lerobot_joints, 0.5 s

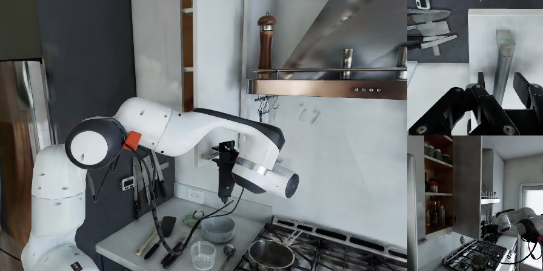R joints -2 6 -40 -111 84 69 -29, 542 -91 535, 35 94 0, 1 0 100, 42. Camera -243 -602 822, 79 57 -23, 58 -81 0
{"j1.pos": -2.5, "j2.pos": 5.8, "j3.pos": -40.0, "j4.pos": -111.4, "j5.pos": 84.4, "j6.pos": 68.8, "j7.pos": -28.5, "grip.pos": 48}

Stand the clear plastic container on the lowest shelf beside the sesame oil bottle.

{"j1.pos": -6.1, "j2.pos": 8.3, "j3.pos": -41.4, "j4.pos": -109.3, "j5.pos": 83.0, "j6.pos": 64.6, "j7.pos": -31.3, "grip.pos": 48}
